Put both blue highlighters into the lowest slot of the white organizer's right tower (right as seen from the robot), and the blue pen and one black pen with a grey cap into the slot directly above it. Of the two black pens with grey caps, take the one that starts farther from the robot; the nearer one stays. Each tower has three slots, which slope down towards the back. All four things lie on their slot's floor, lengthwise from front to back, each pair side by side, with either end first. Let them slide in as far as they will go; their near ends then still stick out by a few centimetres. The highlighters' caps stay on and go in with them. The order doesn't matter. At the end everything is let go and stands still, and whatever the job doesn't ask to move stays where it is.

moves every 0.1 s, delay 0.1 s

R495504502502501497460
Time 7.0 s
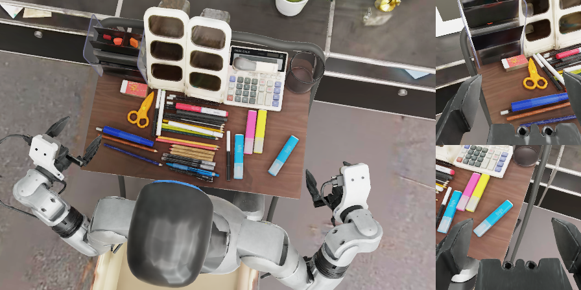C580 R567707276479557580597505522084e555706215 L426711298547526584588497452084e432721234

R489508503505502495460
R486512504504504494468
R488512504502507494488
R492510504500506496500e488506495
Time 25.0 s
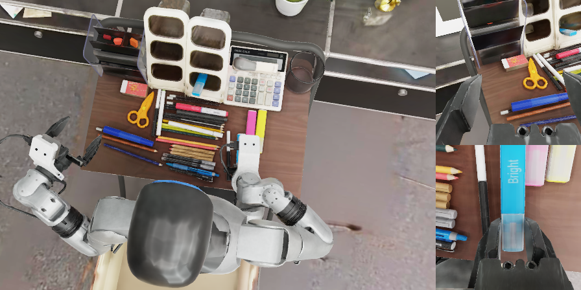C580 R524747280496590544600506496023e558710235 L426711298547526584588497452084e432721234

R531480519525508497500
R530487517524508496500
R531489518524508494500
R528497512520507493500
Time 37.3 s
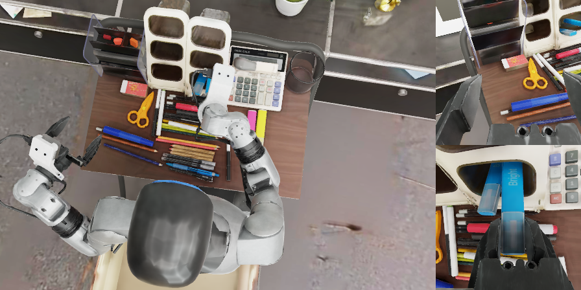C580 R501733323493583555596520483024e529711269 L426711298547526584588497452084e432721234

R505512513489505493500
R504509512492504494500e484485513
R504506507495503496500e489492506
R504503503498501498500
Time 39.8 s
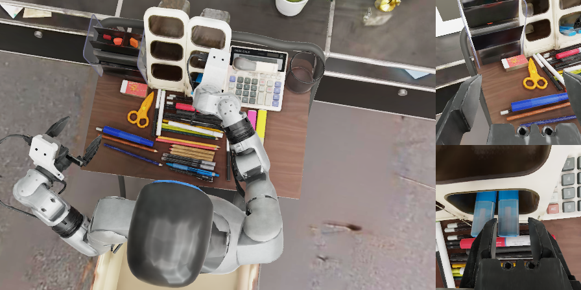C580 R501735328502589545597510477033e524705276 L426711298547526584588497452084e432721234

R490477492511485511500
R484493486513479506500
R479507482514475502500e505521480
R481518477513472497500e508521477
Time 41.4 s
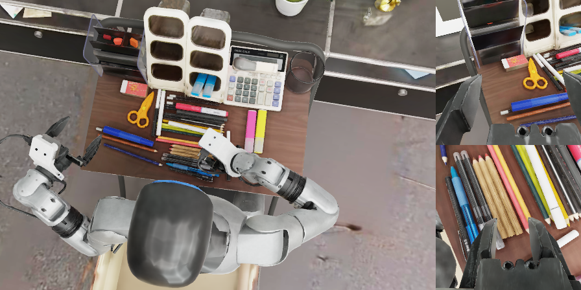C580 R500743289439574530550505587033e560704252 L426711298547526584588497452084e432721234

R514496459497480499500e517478479
R507497474497489501500e509489485
R502499488499495501500
hold
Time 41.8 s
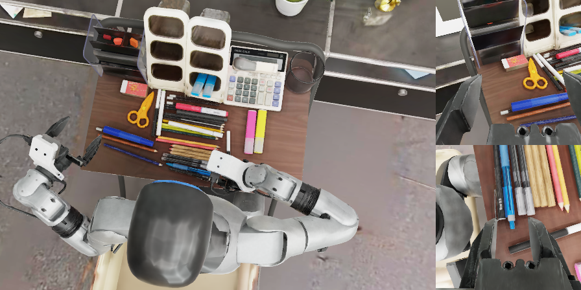C580 R503742277436575515531507595033e566696246 L426711298547526584588497452084e432721234

R502501499
R502502499
R502502499
R501502499
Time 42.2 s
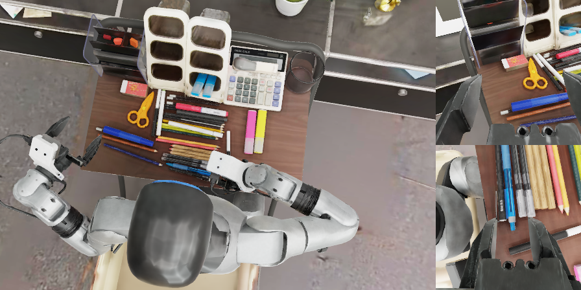C580 R503741277435574515529507595033e566696246 L426711298547526584588497452084e432721234

R502502500
hold
hold
hold
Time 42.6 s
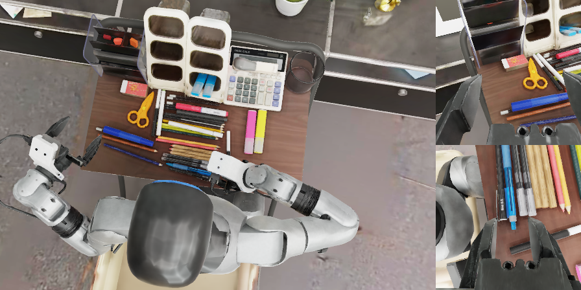C580 R503742277435575514530507595033e566696246 L426711298547526584588497452084e432721234

hold
hold
R501502499501499502485
R502505499502497504485
R504512498504495505492
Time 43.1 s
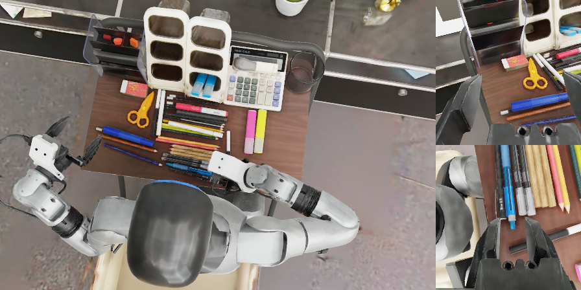C580 R504742277434574515530507595023e566696245 L426711298547526584588497452084e432721234

R504517498505493506500
R503520498505494505500
R501520499504495504500
R495514499502497503500
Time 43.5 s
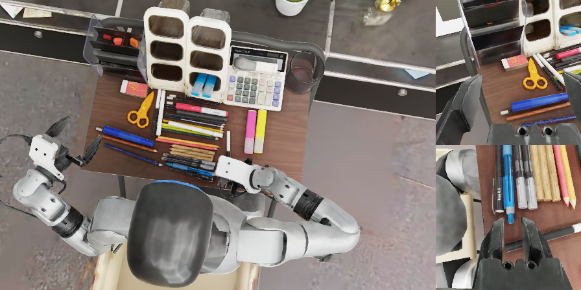C580 R505748277429569515524504597018e567697241 L426711298547526584588497452084e432721234

R492508500
R489504500
R489502501
R493501501
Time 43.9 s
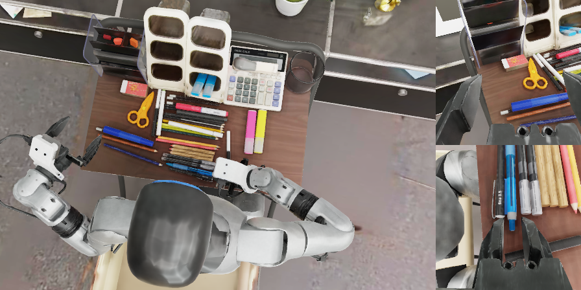C580 R503750277427567514522503598018e565700242 L426711298547526584588497452084e432721234

R497501499
R498501498
R498501498
R498501498
R498501498
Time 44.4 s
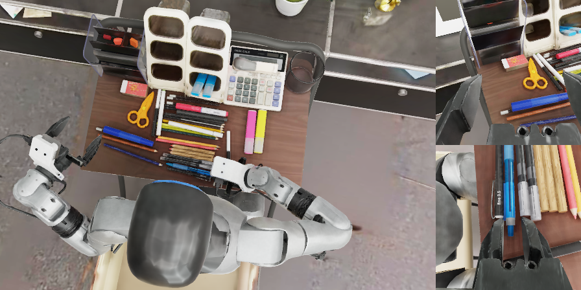C580 R502751277427567515522503597018e564701243 L426711298547526584588497452084e432721234

R499501498
R499500498
hold
hold
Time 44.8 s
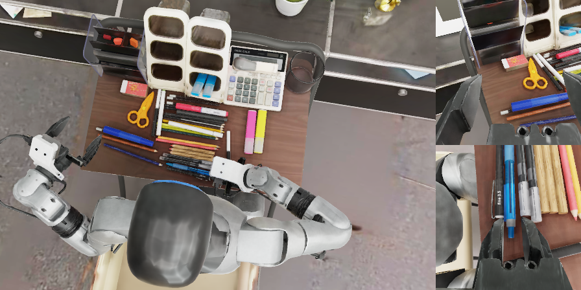C580 R501751277427567515522503598018e564701243 L426711298547526584588497452084e432721234

hold
hold
R500500499499500500481
R500501499500500500481
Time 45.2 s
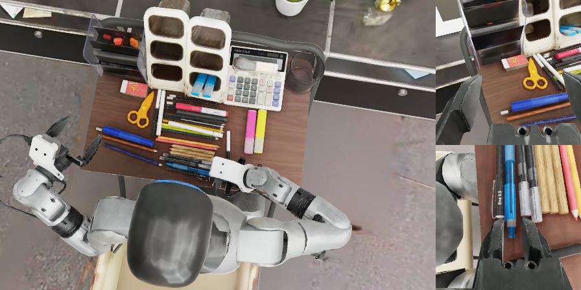C580 R501751277428567515522503598018e564701243 L426711298547526584588497452084e432721234

R501500500500500500490
R501500500500500500491
R500500500500500500491
R500493501
R500486501
R497474509499506502491
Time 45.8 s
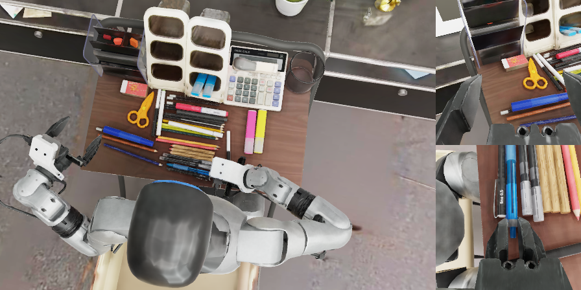C580 R501751277428568514522503598010e564701243 L426711298547526584588497452084e432721234

R491464519499512505491
R487465529497520509491
R485470535496525511491
R486475538495528512491
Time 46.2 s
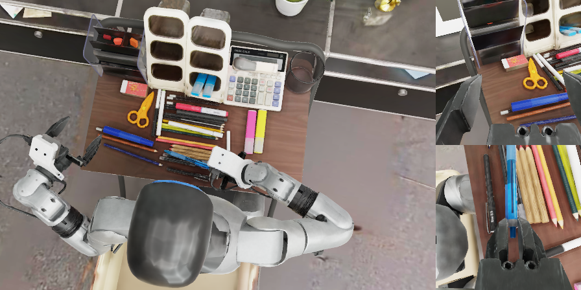C580 R499741282427565522536509593010e564701245 L426711298547526584588497452084e432721234

R487478537494528512491
R491481536494529511491
R492482534493530511491e474527503
R494482531492530511491e471527502
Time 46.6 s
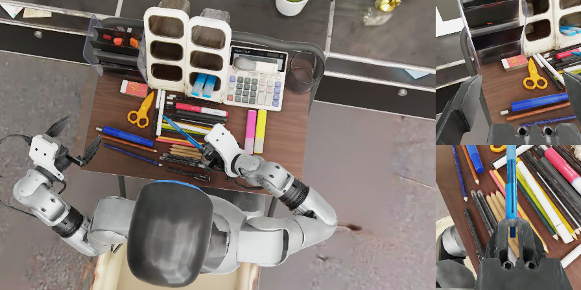C580 R495735293430558542563522575010e558708247 L426711298547526584588497452084e432721234

R496482530492529511491
R500482527492529511491
R499481524492528512491
R500478521491528513491
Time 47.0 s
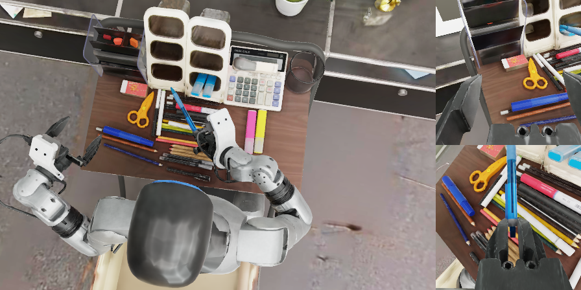C580 R493730302440554559580538547010e547717248 L426711298547526584588497452084e432721234

R502476520490529513491
R505474517490527513491
R505472514490525513491
R507475514492519510491
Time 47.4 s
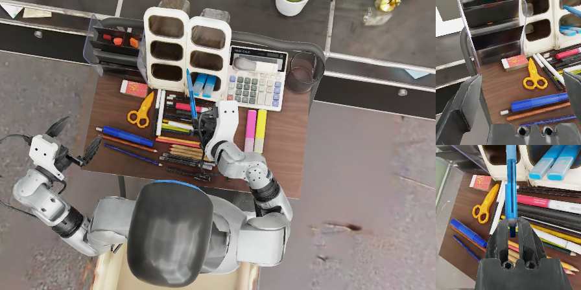C580 R494723307454555570584553514010e538720250 L426711298547526584588497452084e432721234

R506479515494513509491
R504488511497507505491
R502495506498504503491
R500497502
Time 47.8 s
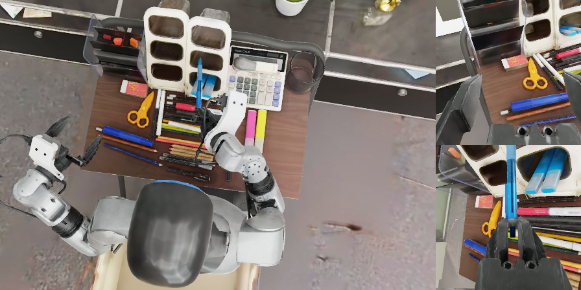C580 R496718311461556573580559498010e534720255 L426711298547526584588497452084e432721234

R499496501
R498496501
R498496501
R498497501
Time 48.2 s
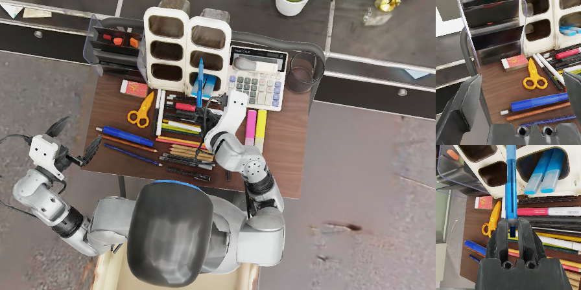C580 R496718311461556573580560497010e534720255 L426711298547526584588497452084e432721234

R499498501
hold
hold
hold
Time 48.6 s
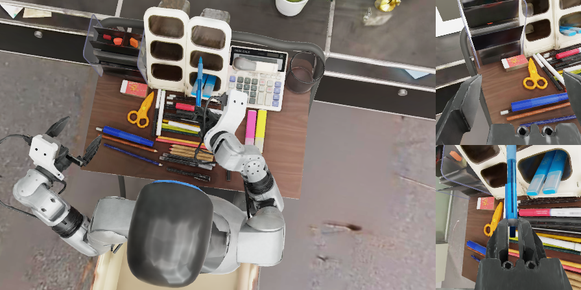C580 R495717311461555573580560497010e534720255 L426711298547526584588497452084e432721234

hold
R499502507495502501491
R499503514490504502491
R498506523484507502491
R499510528480509501491
R499511529480510500491
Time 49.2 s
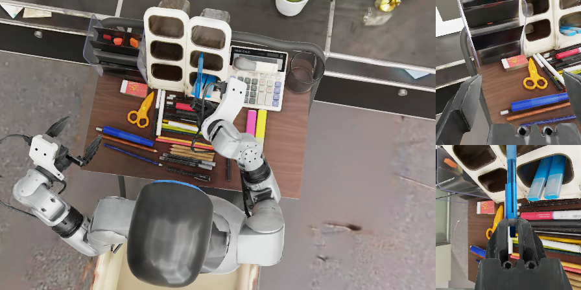C580 R494717317463563569578561486010e531716262 L426711298547526584588497452084e432721234

R500512528482509498491
R501511524485508498491
R501510520487507498491
R501508516490505498491e484487512
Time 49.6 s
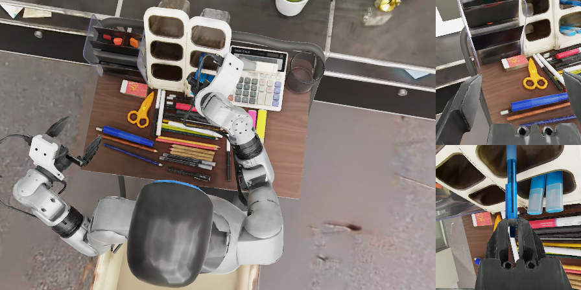C580 R493720326471576558577555467010e526709271 L426711298547526584588497452084e432721234

R501506515492504498491e484488510
R503504510495503498491
R506503506498502498491
R502500502
